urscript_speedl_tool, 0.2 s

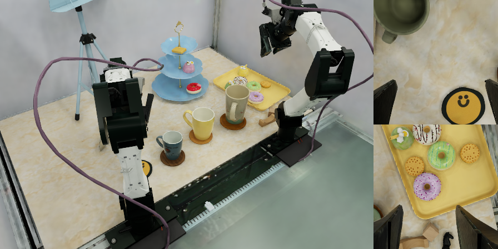R 316 553 1052, -25 71 66, 93 0 36, 52. L -185 684 780, 10 88 46, 99 -3 -16, 89. Camera 797, 0 66 75, 100 0 0

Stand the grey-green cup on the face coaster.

speedl(in_tool([0.000, 0.000, 0.000, 0.00, 0.00, 0.00]), a=5) # right
rq_move(107) # right
speedl(in_tool([0.074, -0.035, 0.030, -0.01, -0.08, -0.01]), a=5) # left
rq_move(0) # left
